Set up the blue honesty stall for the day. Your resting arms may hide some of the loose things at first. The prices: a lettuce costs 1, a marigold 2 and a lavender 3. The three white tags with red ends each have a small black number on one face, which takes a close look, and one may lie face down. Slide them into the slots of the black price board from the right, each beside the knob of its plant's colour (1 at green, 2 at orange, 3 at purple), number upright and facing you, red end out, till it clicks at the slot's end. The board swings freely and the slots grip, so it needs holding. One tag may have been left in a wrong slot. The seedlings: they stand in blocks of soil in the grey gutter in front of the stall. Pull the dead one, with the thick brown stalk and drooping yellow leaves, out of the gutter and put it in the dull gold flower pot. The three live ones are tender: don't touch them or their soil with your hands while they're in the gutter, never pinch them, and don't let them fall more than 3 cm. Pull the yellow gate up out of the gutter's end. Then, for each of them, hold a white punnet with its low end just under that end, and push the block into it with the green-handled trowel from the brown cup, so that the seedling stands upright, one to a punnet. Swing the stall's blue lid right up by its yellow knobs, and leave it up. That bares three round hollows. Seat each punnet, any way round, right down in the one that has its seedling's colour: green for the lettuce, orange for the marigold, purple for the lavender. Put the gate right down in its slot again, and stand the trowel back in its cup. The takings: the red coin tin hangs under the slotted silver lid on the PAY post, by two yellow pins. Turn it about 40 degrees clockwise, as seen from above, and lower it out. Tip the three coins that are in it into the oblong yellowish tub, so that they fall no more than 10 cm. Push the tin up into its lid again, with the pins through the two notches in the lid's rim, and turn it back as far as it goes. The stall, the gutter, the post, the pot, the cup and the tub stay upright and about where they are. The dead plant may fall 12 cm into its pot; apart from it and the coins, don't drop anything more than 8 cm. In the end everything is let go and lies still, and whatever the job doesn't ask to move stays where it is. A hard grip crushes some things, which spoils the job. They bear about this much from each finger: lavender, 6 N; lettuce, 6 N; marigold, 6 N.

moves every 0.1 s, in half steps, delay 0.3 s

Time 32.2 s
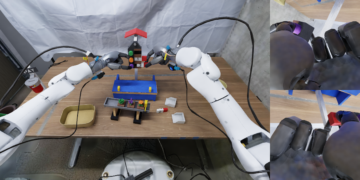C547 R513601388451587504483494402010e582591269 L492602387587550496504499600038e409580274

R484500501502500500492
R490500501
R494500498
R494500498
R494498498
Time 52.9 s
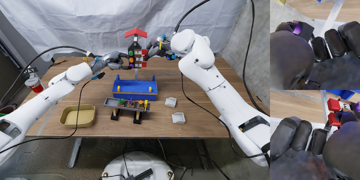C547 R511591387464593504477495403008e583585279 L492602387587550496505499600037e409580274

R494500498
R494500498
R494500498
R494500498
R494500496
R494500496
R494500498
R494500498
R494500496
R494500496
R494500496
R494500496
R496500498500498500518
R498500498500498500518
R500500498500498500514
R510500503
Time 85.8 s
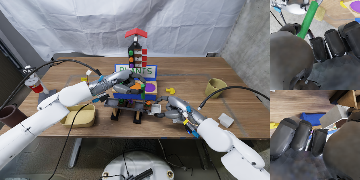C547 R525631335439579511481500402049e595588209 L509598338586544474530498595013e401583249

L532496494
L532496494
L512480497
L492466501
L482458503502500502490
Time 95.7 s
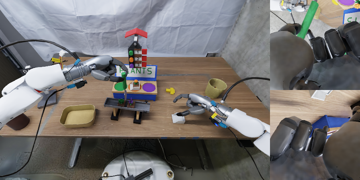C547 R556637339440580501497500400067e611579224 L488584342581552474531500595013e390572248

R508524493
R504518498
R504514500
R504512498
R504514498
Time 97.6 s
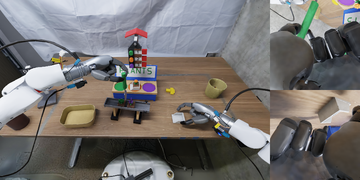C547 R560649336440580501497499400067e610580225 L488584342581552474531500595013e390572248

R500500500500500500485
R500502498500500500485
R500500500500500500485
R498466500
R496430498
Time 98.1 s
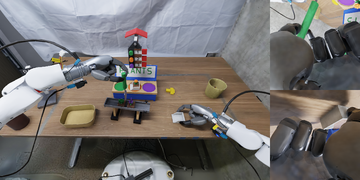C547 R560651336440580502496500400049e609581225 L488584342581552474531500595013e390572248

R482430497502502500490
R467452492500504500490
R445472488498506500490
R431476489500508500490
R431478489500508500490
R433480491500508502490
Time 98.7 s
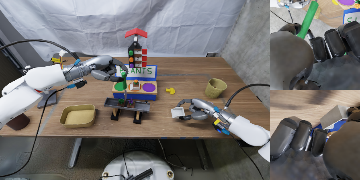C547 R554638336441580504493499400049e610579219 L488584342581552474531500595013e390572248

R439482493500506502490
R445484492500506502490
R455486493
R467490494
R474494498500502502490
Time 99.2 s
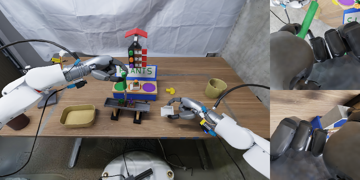C547 R540634335441580508486500401049e606581213 L488584342581552474531500595013e390572248

R478498500
R478496500
R482494501
R482496503
R482496501500502500490
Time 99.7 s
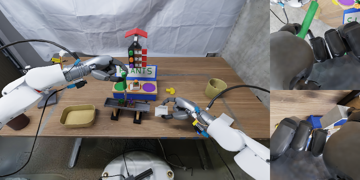C547 R533633335441580509485499401049e603583211 L488584342581552474531500595013e390572248

R482496501
R488496501
R494498500
hold
hold
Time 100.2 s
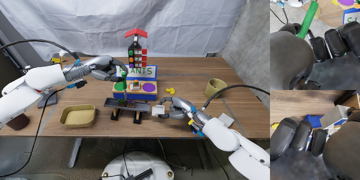C547 R530633335441580509484499401049e601584211 L488584342581552474531500595013e391572247

hold
R486498503500502502490 L500530500500496500490
R474496504 L498560500500492500490
R472494502500502504490 L500562496498494500490
R486492501 L502550496
R496492502 L502542498
R500494502 L510530499
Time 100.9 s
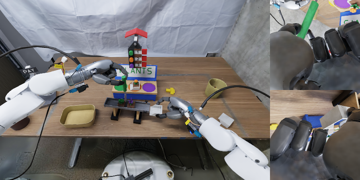C547 R526632335440579510482499402049e600585211 L488592342582553477527500596013e392574246

L518512499
L538500495500500496490
L555498490499500492490
L567498485499502490490
L567498485497502490490
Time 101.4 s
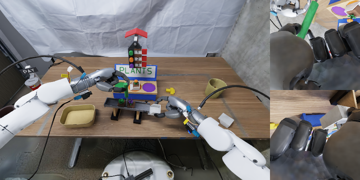C547 R526631335439579510482499402049e599586211 L491598342583552478526499596013e395578245

L563496487497502492490
L561496487499500492490
L549496490500500494490
L537498491
L528498496
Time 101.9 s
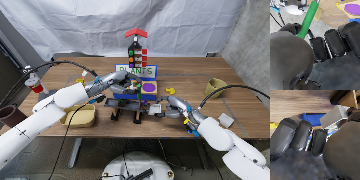C547 R526631336439579510482499402049e599586211 L506598339586545477526499596013e400583246

L526496496502500498490
L528496494
L528498494500502498490
L514488497
L496480502
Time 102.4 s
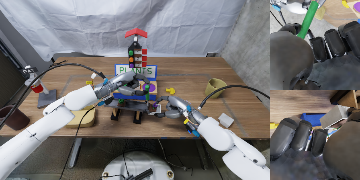C547 R526631336439579510482499402049e599586211 L513598337587544477526498596013e403586246

L488466503500500502490
L488458505502498504490
L490458503502500504490
L492468501502500504490
L492474503
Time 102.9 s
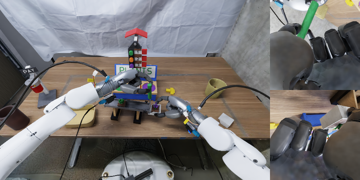C547 R526631336439579510482499402049e599586211 L514593337587544477527499596013e403585247

L494478500500500504490
L496482500
L496480502
L496480502
L494482502502500502490
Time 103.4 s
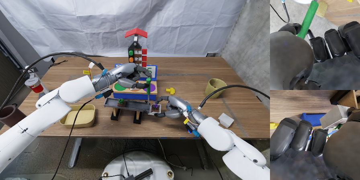C547 R526631336439579510482499402049e599586211 L513587337585546476527500596013e401583247

L496486500
L498492500
hold
hold
hold
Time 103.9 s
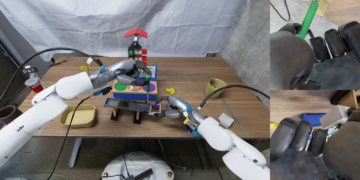C547 R526631336439579510482499402049e599586211 L512584337585547477527499596013e399582248

R510498497 L468498506500500502490
R518498497 L439496513
R524498496 L425498518502498504490
R520488496 L425502518500498506490
R516480497 L425500516
R510472497 L425500518500498504490
R507466510 L425502516
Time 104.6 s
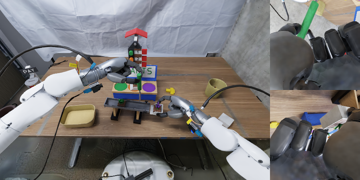C547 R529630335439579510482499402049e600585210 L500583339584548476528499596013e395578246

R502460520 L423500516500500504490
R500456528 L425500516
R494462547502496500490 L441500515502498504490
R491472565 L455502512
R488474577502494498490 L462502507
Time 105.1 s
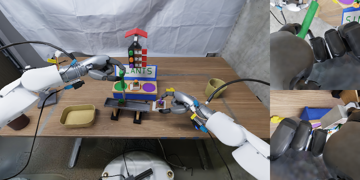C547 R530622337439579510482498402049e602584213 L482582342583550476528500596013e391573245

R492482551 L476502506
R492492553 L488506503
R489506563500496500490 L496508500
R486504577 L496510500
R490498555 L498508500
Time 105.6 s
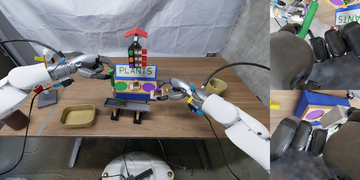C547 R528617351439579508486499401049e602588226 L475583344583552477527499596013e389571245

R488504553502496500490 L500506498
R487518561500494500490 L500504498
R489520571500494500490
R492510551
R493516539
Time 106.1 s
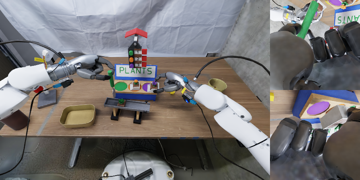C547 R525620365439579506489499401049e599590240 L475584344583552477527499596013e389571245

R492524533
R494526531500498500490
R496520524
R496514522
R495514516
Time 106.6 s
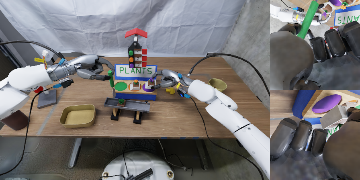C547 R523625375438579505491499400049e595591251 L475584344583552477527499596013e389571245

R497510514
R499506508
R498508506
R498512504500498500490
R498516504
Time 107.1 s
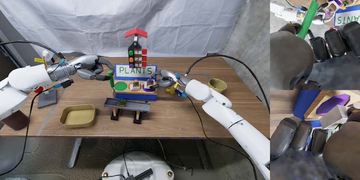C547 R523628378438579504491499400049e594591255 L475584344583552477527499596013e389571245

R500510506
R498504504
hold
hold
hold
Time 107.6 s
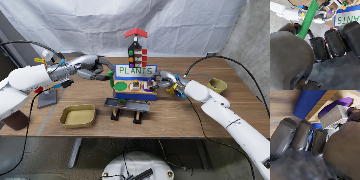C547 R523630379438579504492499400049e593591256 L475584344583552477527499596013e389571245

hold
R500502500500500498490
R500506498500498496490
R500510498
R502512498
R502516500
R502516500
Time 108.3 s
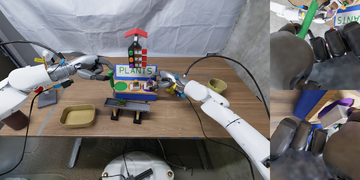C547 R522631379439579503493499400049e593591256 L475584344583552477527499596013e389571245

R500510500
hold
hold
hold
R500502500500500500524
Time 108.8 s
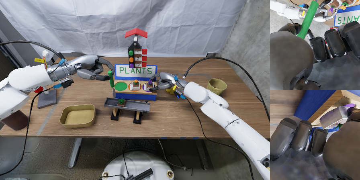C547 R523633379440580503493499400049e593591257 L475584344583552477527499596013e389571245

R500502500500500500524
R500502498500500500517
hold
hold
hold
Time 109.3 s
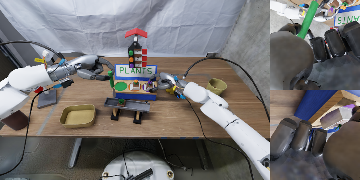C547 R523634379440580503493499400067e593591257 L475584344583552477527499596013e389571245

hold
R530490496500500498500
R558482494502500496500
R578478494502500494500
R550488494
R547496484505498482500
R554500470510494469500
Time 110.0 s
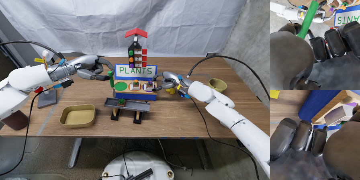C547 R531631378441581504493500400067e597589255 L475584344583552477527499596013e389571245

R567500465513492463500
R563504465513492463500
R559504463511492463500
R559504463511492463500
R560504465511494463500
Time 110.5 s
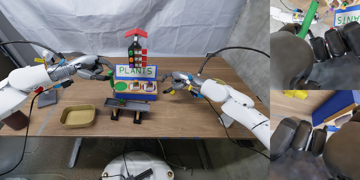C547 R544630372462592509499510400067e607583249 L475584344583552477527499596013e389571245

R559504463511494463500
R557504461511492463500
R559504463513492463500
R559506463511492463500
R557506461511492463500
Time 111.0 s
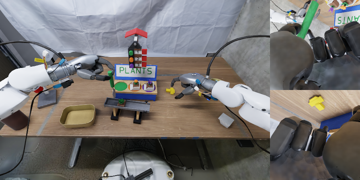C547 R559631364492598518510519402067e616574240 L475584344583552477527499596013e389571245

R557506461511492463500
R557506459511494463500
R557508459511494465500
R555508460509492465500
R557510459509492463500
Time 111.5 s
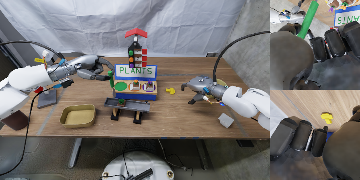C547 R573631356523593530524525406067e623563232 L475584344583552477527499596013e389571245

R555508460511492463500
R555510458509494465500e498490450
R555510458509494465500e494496448
R557508459509494465500
R557508459511494465500
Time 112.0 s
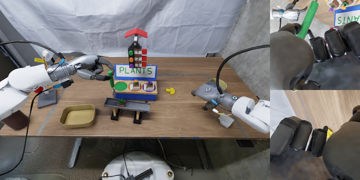C547 R587632348548577542539525411067e625555223 L475584344583552477527499596013e389571245

R557508461511494465500
R555512460509494467500
R559510459509494465500
R561510459511494465500
R557514461509496467500
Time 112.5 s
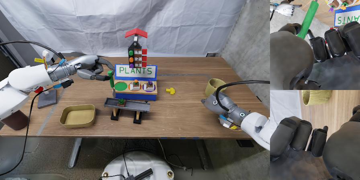C547 R601632340566553554552520417067e624552213 L475584344583552477527499596013e389571245

R548518466506498473500
R540518471504498480500
R523510482503498490500
R513518489502500496500
R508520495502500496500
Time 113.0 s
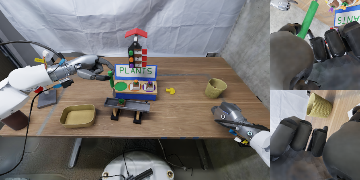C547 R613634332574529561560512421067e623551207 L475584344583552477527499596013e389571245

R508522497
R506516502
R506514502502500498500
R506514500
R506514500502500498500
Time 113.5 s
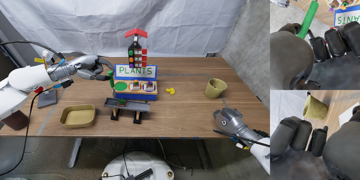C547 R615638330575526561561510421067e623552207 L475584344583552477527499596013e389571245

R506512502
R504506502
hold
hold
hold
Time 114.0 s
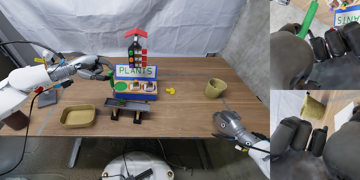C547 R616642330575525562562510422067e622555207 L475584344583552477527499596013e389571245

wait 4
R502514502500504498500
R504528504500508498500
R502534504500508500500
R502530504
R502516502500502500475
R500506502500500500475
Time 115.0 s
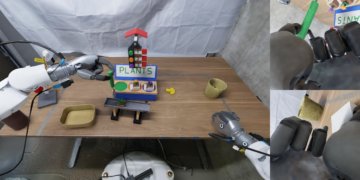C547 R616646330577524559559510420067e621558208 L475584344583552477527499596013e389571245

R500500502500500500490
R500500500500500500491
R500500500500500500491
R490482501495502508490
R480464500489502515490
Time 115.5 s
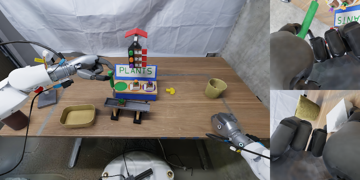C547 R617648331577524559558510419056e620559209 L475584344583552477527499596013e389571245

R462458501482502521490
R452470498478502528490
R444476498476502532490
R446482498476502532490
R448482502478502532490
R450484502478502532490
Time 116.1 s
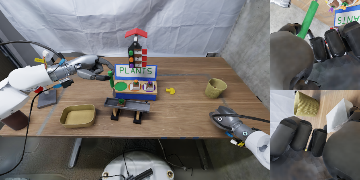C547 R608642330572550549552508415056e624551210 L475584344583552477527499596013e389571245

R450488504478504532490
R452488508480504532490
R452490508480504532490e502510524
R456492505480504532490e502514526
R454494508481504534490
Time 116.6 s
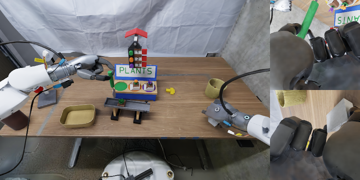C547 R595640329553578533547505412056e626548214 L475584344583552477527499596013e389571245

R456498505478504532490
R456500505480504532490
R456502503480504532490e496526532
R456506501481504534490e492536529
R452504506481506536490
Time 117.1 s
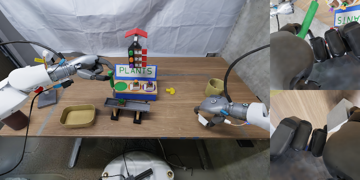C547 R582640329528595515541502409056e627550222 L475584344583552477527499596013e389571245

R454504508483506535490
R454508504483504533490
R454510502481504534490e482550529
R452510502481504536490e476560526
R448510506483506539490
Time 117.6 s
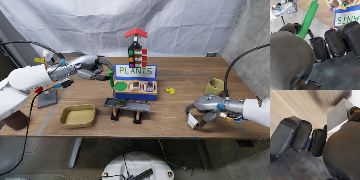C547 R570641328497600496537498407056e625557230 L475584344583552477527499596013e389571245

R450512504483506537490
R456514501485504533490
R458512501484504531490
R474508504490504521490
R490506507495502510490
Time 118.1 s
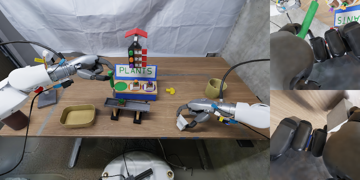C547 R558644327466592481535494406056e620568237 L475584344583552477527499596013e389571245

R515506513
R529510516
R540512521
R538512519
R529514514
